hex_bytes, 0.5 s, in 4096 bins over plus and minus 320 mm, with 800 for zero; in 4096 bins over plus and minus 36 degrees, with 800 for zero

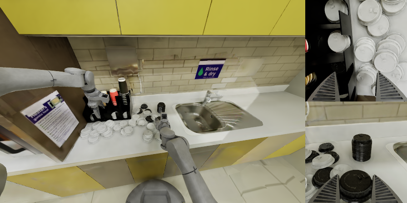R 69 568 535, -1 50 87, 100 3 0, 71. L -425 493 538, -15 97 20, 3 21 -98, 85. Base. Camera 648, 0 58 81, 100 0 0

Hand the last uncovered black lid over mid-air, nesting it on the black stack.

74B57368F97A94C735786B149C8711776810809392800800800
